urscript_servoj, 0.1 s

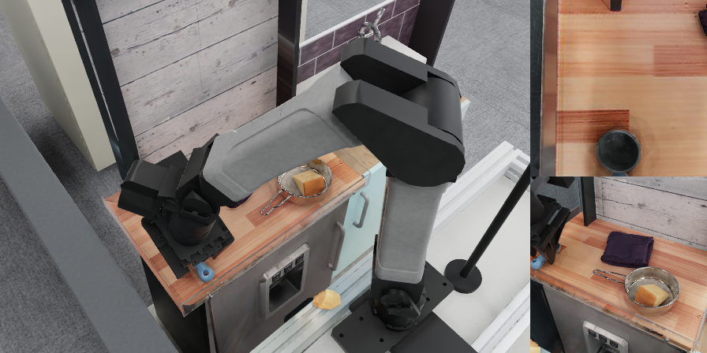R joints 40 96 52 -28 15 37, 244 184 18, 38 0 -92, 1 -100 0, 50. Camera -122 342 706, 50 -39 -77, -62 -78 0
servoj([0.6990, 1.6750, 0.9013, -0.4904, 0.2534, 0.6530])
rq_move(84)

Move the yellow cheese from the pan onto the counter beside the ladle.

servoj([0.6997, 1.6699, 0.9074, -0.4954, 0.2544, 0.6534])
rq_move(88)
